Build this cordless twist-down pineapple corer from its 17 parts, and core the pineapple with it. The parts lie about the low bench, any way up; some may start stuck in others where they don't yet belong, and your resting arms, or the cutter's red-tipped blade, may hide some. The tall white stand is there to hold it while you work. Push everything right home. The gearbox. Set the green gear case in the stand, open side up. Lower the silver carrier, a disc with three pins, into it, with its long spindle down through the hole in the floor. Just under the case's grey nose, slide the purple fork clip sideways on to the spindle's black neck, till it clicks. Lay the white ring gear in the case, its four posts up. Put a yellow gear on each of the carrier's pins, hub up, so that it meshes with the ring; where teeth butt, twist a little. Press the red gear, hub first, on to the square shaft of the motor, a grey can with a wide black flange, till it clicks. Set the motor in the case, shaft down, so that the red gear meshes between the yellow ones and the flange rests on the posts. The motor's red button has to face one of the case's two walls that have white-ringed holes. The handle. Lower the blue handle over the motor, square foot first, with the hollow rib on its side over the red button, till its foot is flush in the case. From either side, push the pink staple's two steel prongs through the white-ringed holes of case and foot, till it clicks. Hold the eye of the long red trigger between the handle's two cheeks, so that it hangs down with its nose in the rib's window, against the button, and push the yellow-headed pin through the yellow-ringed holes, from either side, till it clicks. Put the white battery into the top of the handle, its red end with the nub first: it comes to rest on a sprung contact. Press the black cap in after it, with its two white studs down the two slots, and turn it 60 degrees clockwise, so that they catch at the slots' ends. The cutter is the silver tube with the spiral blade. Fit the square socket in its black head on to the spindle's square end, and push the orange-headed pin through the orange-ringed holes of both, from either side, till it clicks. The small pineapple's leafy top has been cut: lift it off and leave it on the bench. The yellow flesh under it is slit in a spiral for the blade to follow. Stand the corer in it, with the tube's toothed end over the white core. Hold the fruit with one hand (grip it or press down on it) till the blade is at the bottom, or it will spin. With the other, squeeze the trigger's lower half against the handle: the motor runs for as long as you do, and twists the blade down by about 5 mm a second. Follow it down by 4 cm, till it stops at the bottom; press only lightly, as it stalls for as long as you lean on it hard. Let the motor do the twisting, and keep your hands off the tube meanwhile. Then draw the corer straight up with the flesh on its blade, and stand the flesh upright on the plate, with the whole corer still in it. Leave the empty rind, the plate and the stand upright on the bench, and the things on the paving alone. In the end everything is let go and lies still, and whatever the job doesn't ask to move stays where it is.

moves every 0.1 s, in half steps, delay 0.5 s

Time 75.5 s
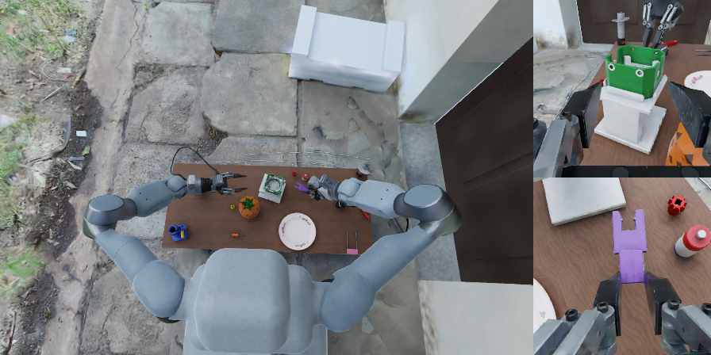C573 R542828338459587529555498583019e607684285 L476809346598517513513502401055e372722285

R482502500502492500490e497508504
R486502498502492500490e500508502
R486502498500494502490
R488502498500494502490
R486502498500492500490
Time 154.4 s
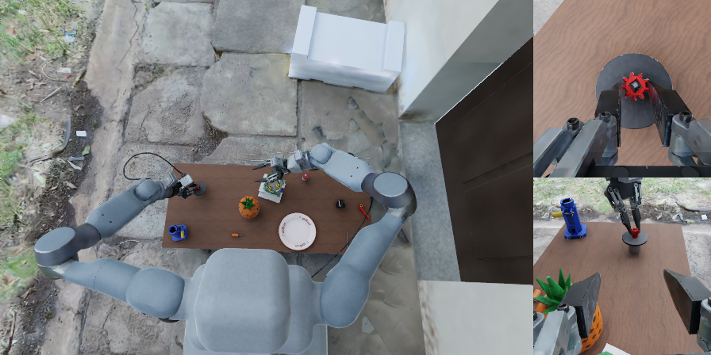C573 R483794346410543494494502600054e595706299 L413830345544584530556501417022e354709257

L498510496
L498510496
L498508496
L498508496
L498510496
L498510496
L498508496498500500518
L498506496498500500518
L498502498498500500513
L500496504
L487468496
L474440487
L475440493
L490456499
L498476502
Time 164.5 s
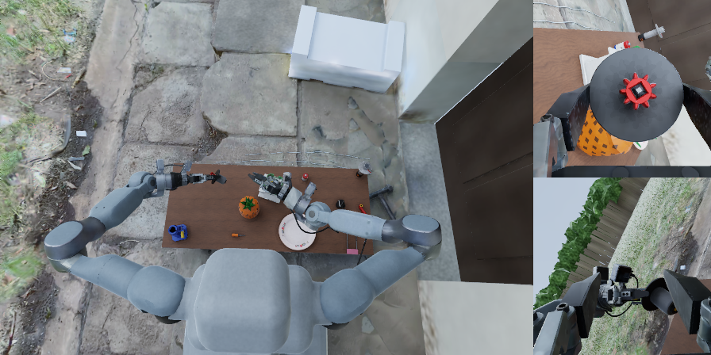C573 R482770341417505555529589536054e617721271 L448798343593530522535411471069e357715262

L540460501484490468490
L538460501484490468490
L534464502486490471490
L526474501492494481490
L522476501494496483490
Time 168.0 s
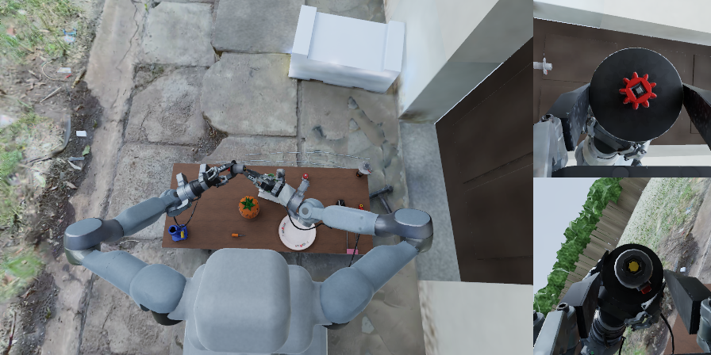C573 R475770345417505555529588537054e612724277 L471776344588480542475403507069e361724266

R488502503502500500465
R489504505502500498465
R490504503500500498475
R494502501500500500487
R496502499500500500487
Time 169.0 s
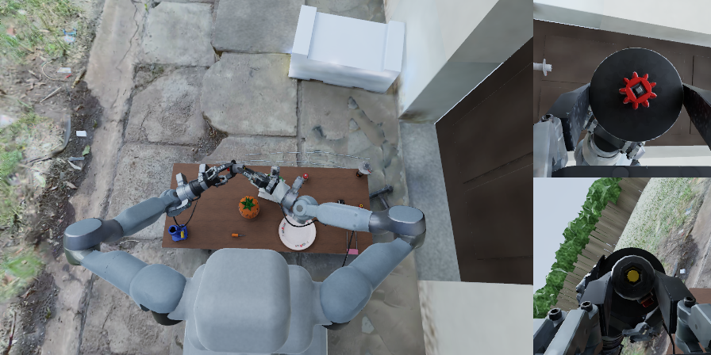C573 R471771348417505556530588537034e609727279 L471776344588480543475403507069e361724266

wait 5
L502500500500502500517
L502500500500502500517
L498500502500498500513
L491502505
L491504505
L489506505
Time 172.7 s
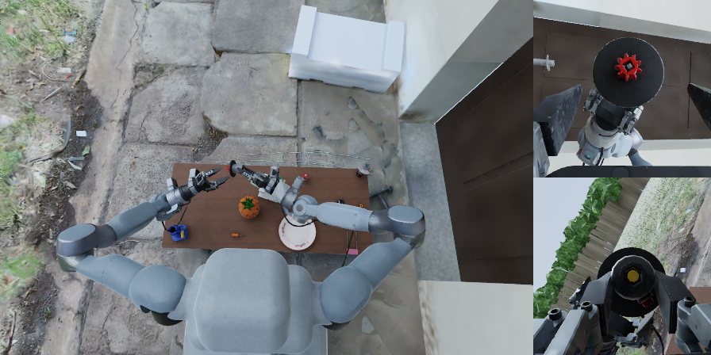C573 R470771348417505555530588538034e609727280 L461777339589480542475403506084e358722262

R512510500502496486490
R526520499504490471490
R534522502505488463490
R534520502507488463490
R532518500508488465490
R534520500506490465490e518466484
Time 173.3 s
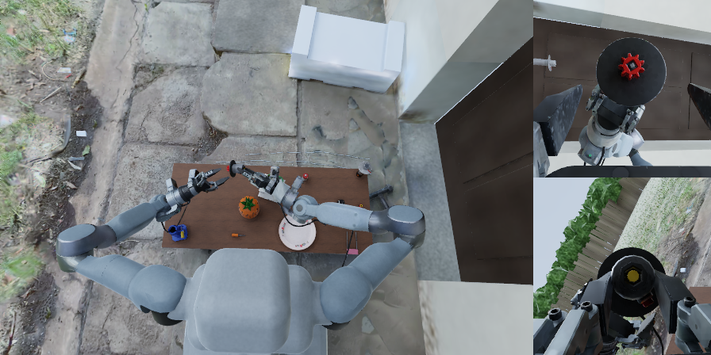C573 R471772347416508554533586538034e610724279 L460778338588480542475403506084e358722261

R534522500506488465490e514470484
R532518502506488465490
R533516504508488465490
R534518502508488465490
R536522501505490463490
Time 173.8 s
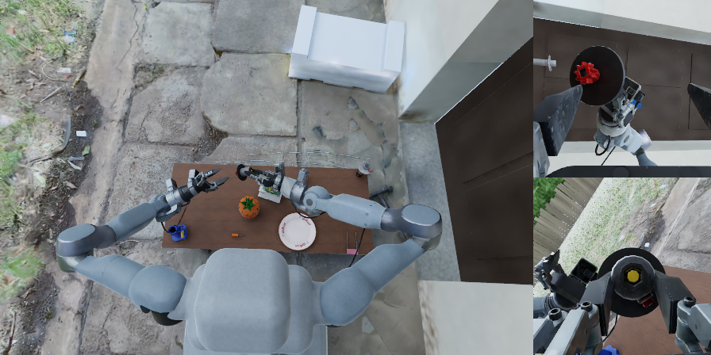C573 R479779346417533546554570547034e615713277 L460778338588480542475403507084e358722261

R534520502505490463490
R532518500506488465490e497482504
R530520498506486465490e495486509
R531518502508488465490
R529516502508488465490
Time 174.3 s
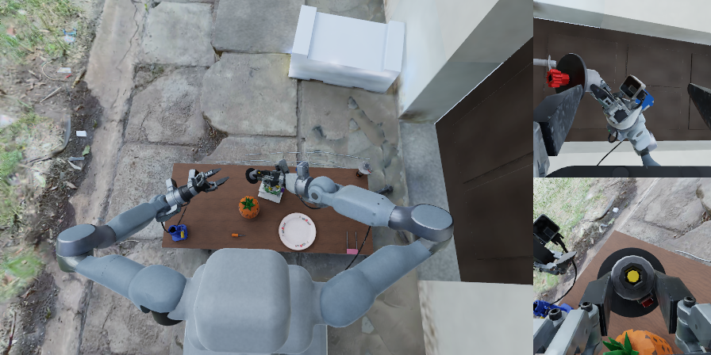C573 R488786346427556539567547557034e616706276 L460778338588480542475403507084e358722261

R528518498506488467490
R524516499505490473490
R520514499503492477490
R510508501502496486490e482466520
R508506501503496490490e480460519
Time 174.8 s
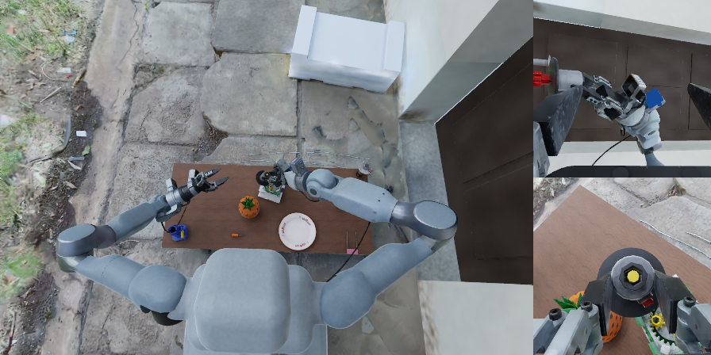C573 R496791345443574536572524565034e615701278 L460778338588480542475403507084e358722261

R514506500502496488490
R516510500502496486490
R514510500502494486490
R512510500502494486490e472458522
R510506503502496488490e470450522
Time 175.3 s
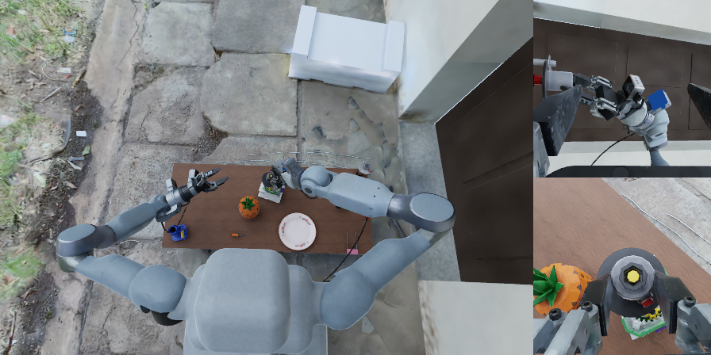C573 R501795345455582535570508571034e612695282 L460778338588480542475403507084e358722261

R509500505501498494490
R506500503
hold
R502500504
R502500504
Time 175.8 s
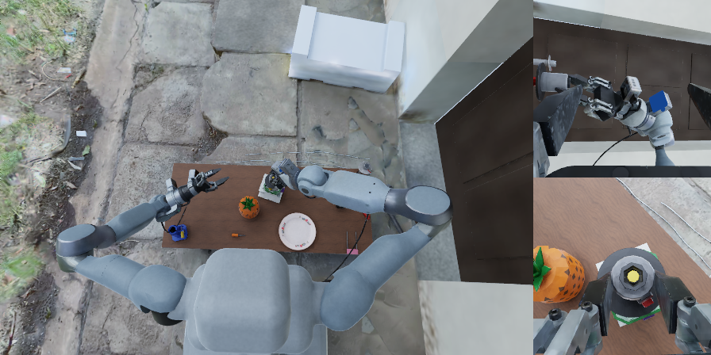C573 R504797345464586535567499574034e608688286 L460778338588480542475403507084e358722261

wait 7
R500518500502496498490
R500532500502492498490
R499530494500494500490
R501524496498496500490e484488514
R500522496e480484517
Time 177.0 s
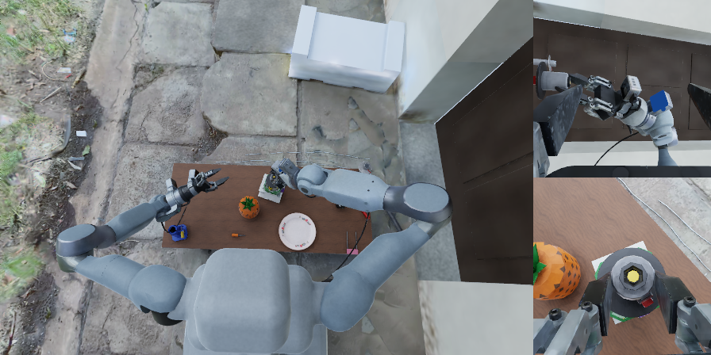C573 R505797345464587534567498574034e606685287 L460778338588480542475403507084e358722261

R502520500
R502516500
R500514498
R500514496
R500514496e487492510
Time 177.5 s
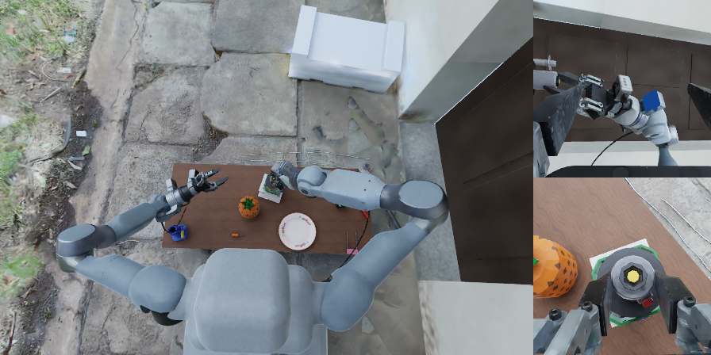C573 R505803345463586534564498577034e604686289 L460778338588480542475403507084e358722261

R500514496e485490510
R500510498
R500510500
R500510498
R500514496
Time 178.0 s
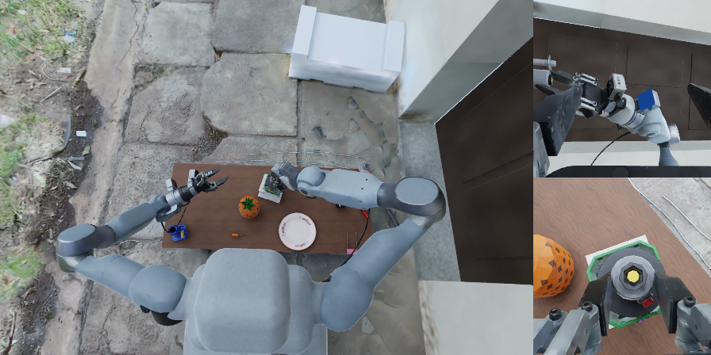C573 R505806345463586534564498577034e602685291 L460778338588480542475403507084e358722261

R500510496
R500506498
hold
R498502498
R498502496
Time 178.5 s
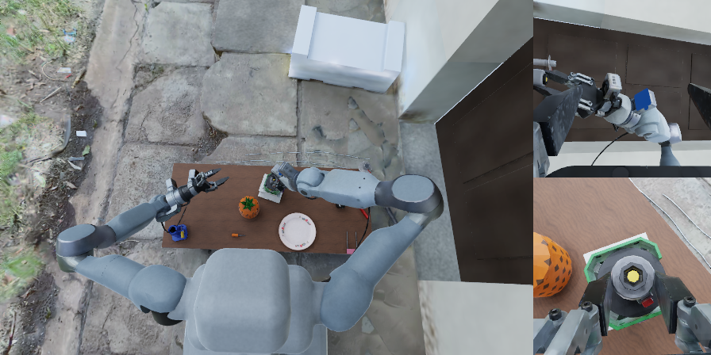C573 R505808345463587534564498577034e600685293 L460778338588480542475403507084e358722261

R498502496
R498502496
R500502496
R500502498
R498502498
R498502498
R500502496
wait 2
R500504498500512500490
R500504500500526500490
R498504496500530500490
R498504496500530500490
R498504496500518500490
R496502497
R496500497
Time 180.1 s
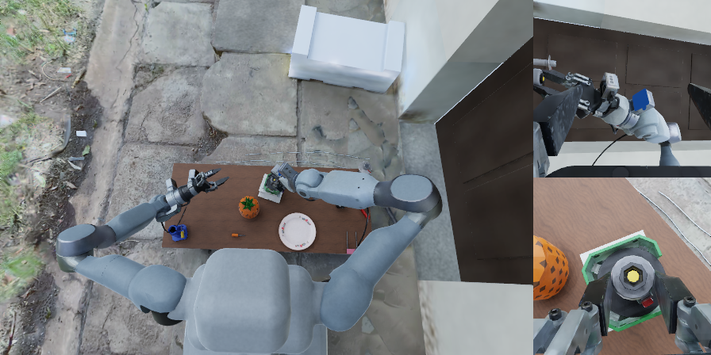C573 R505809346467587537571497570034e600686293 L460778338588480542475403507084e358722261

R498500498
hold
hold
hold
R498500498
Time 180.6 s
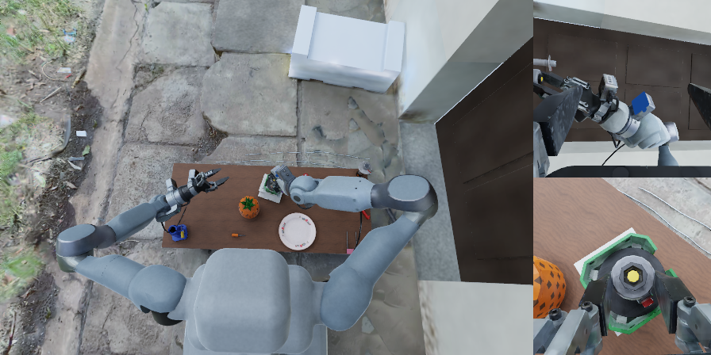C573 R506810346473587542580497560034e600689294 L460778338588480542475403507084e358722261

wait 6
R500500498500500500515
R500500498500500500515
R500500500500500500512
hold
hold
hold
hold
hold
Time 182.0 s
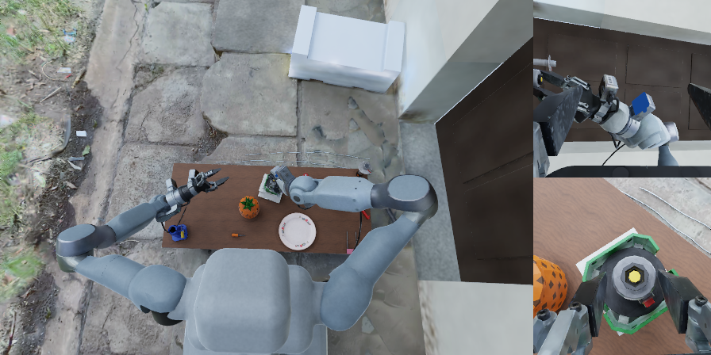C573 R505809345472587542580497560046e600688293 L460778338588480542475403507084e358722261

hold
R510474487
R521446475
R520444479
R512460486
R507482491
R506494497
R504500500
R504500500
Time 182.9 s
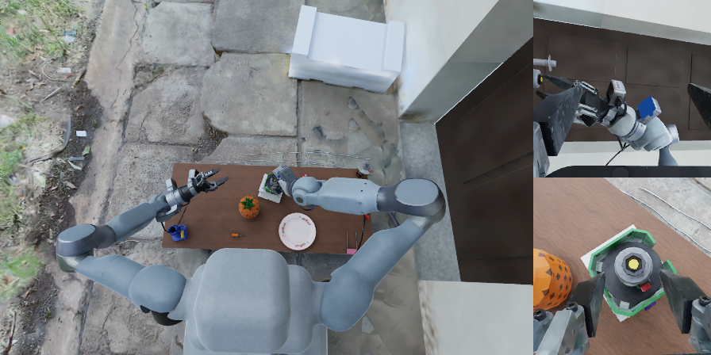C573 R508802342472587541580497560047e603686290 L460778338588480542475403507084e358722261

hold
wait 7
L491504493503502506486
L484508484505502511486
L466514470511500521490
L458518457514502529500
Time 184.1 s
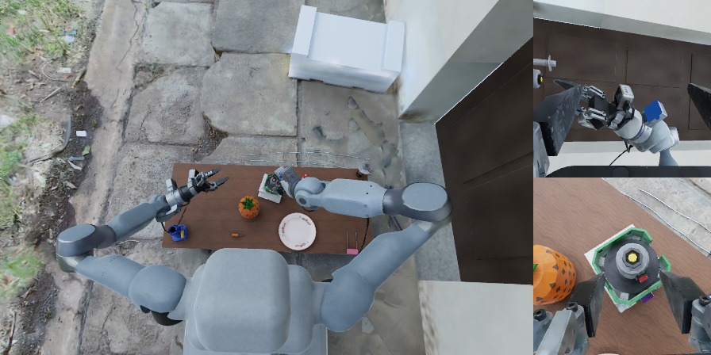C573 R509800341472587542580497560047e605683287 L460778338588480542475403507084e358721261

L470512471508502519500
L472508473510502519500
L466516458513504527500
L468512470508500519500
L472512469510500519500
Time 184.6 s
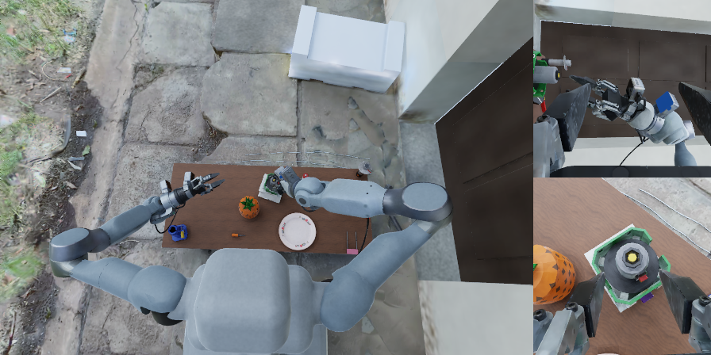C573 R509800341472587542580497560047e605683287 L453782333591491540490401500071e355717256

L464518458514504529500
L468512472508502519500
L472508471510502519500
L464516458515502526500
L468510472510500519500
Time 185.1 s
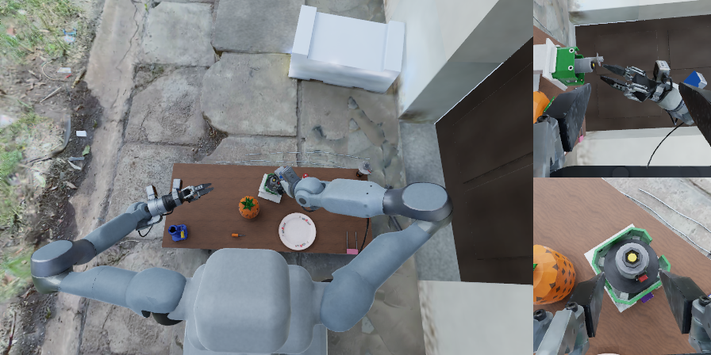C573 R509800341472587542580497560047e605683287 L445786325592504539508401490071e352709245

L474512469508502519500
L464518458514504529500
L468510472510500519500
L472508471510500519500
L464518458513504527500
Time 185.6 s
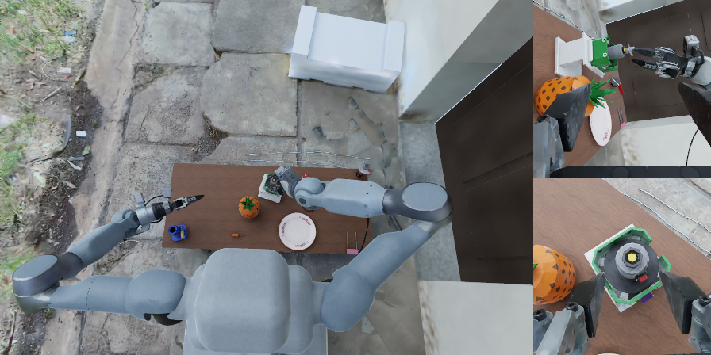C573 R509800341472587542580497560047e605683287 L433791317590519539529406481071e350701235

L470512468508502519500
L472512469508502519500
L463520458513502527500
L470514470510500519500e507466479
L473514465508502519500e508464483
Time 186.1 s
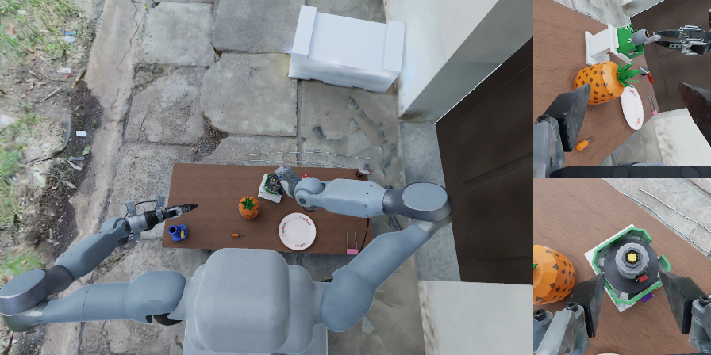C573 R509800341472587542580497560047e605683287 L423795308585535540548418470071e351694225

L463518458514504529500
L470514468508500519500
L476514467508500517500
L463520458513502527500
L469516466508502519500
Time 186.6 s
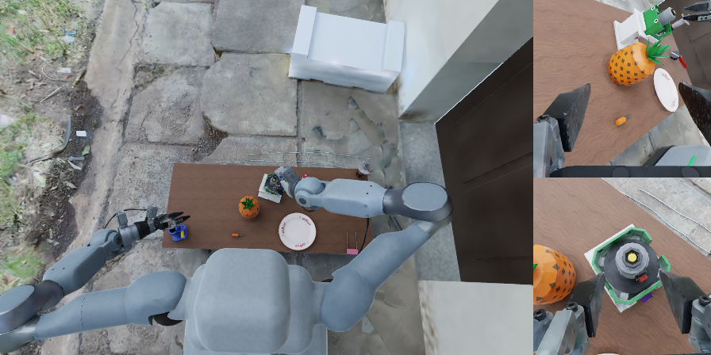C573 R509800341472587542580497560047e605683287 L414799301578546543562431462071e353686217

L473514465508502519500
L463520458514502529500
L471516463506500519500
L475514465506500517500
L461518461513502527500
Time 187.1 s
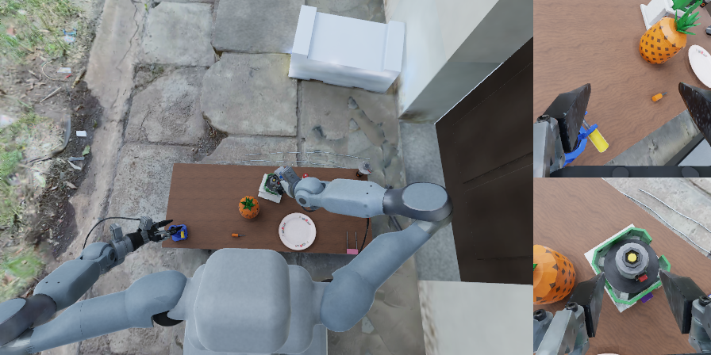C573 R509800341472587542580497560047e605683287 L403803292567557547574450455071e356679210

L471516463508500519500e508476499
L473516465508502517500e506480503
L463520458511504527500
L469516464506500519500
L485522476506500515500
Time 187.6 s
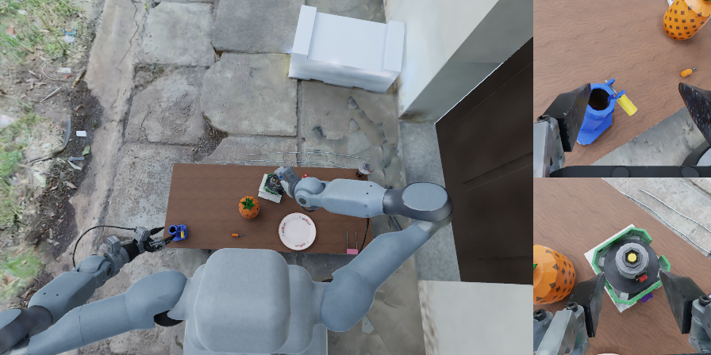C573 R509800341472587542580497560047e605683287 L392806284554565553582474449071e359673206

L482534486510502519500
L500540502507500511500
L512538519e483540508
L519532524e485538508
L511526521500500502500
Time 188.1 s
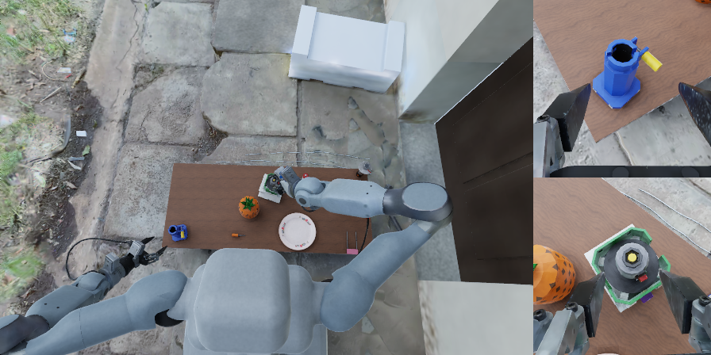C573 R509800341472587542580497560047e605683287 L383809277542570558584494446071e360670205

L508520517
L507512511
L505510509
L505512509
L507512511
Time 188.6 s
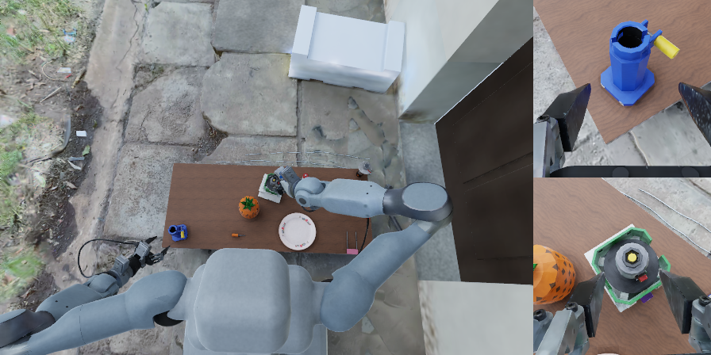C573 R509800341472587542580497560047e605683287 L385818280538570560584500446071e357676208

L507510511
L505510511
L505510509
L503506506e500510496
Le501506492
